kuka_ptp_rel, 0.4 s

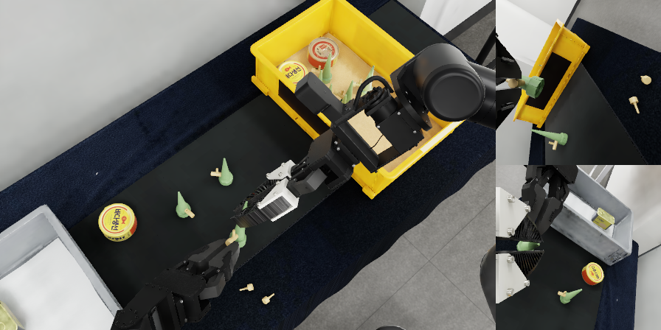R joints -24 -38 31 -106 -78 61 -7, 457 10 211, 29 68 -67, 53 -70 -48, 13. L joints -47 50 -85 -84 -112 -4 28, 435 60 190, 25 -85 -46, 81 44 -39, 11. Camera 172 233 1117, 35 -29 -89, -64 -77 0

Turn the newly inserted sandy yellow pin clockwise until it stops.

R: PTP_REL {A1 0.04, A2 -0.02, A3 0.00, A4 -0.06, A5 -0.01, A6 0.01, A7 0.01}
R: GRIP(0.0)
L: PTP_REL {A1 0.08, A2 -0.04, A3 -1.07, A4 0.66, A5 -7.69, A6 5.53, A7 0.29}
L: GRIP(5.3)
